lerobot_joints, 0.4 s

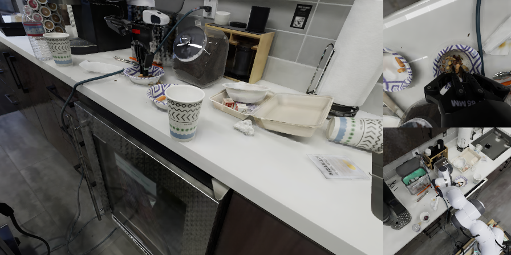R joints 21 37 -35 -96 26 126 -7, 666 -100 34, 0 0 -100, 30 95 0, 20. Camera 200 -692 299, 67 49 -56, 64 -77 9
{"j1.pos": 21.1, "j2.pos": 37.2, "j3.pos": -35.1, "j4.pos": -96.4, "j5.pos": 25.6, "j6.pos": 126.5, "j7.pos": -6.8, "grip.pos": 23}

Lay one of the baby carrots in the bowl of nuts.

{"j1.pos": 22.1, "j2.pos": 35.2, "j3.pos": -36.1, "j4.pos": -97.2, "j5.pos": 24.7, "j6.pos": 125.4, "j7.pos": -6.3, "grip.pos": 28}
